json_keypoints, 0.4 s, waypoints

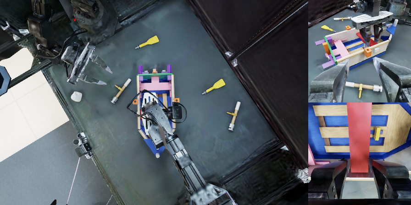R -16 -15 77, -10 7 -99, -49 -87 -1, 34. L -69 168 186, 51 -81 -28, -84 -54 4, 38. Camera -4 -55 863, 5 8 -100, 85 -52 0
{"right": {"points": [-3.7, -24.0, 196.3, -2.6, 7.8, 77.6, -28.8, -38.8, 76.9]}, "left": {"points": [-129.9, 265.4, 220.3, -92.8, 152.4, 187.5, -44.4, 183.6, 185.3]}}

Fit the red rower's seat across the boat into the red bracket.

{"right": {"points": [-10.9, -19.4, 186.7, -11.3, -6.2, 67.0, -21.3, -23.5, 66.8]}, "left": {"points": [-129.9, 265.4, 220.5, -92.8, 152.3, 187.8, -44.2, 183.7, 185.5]}}
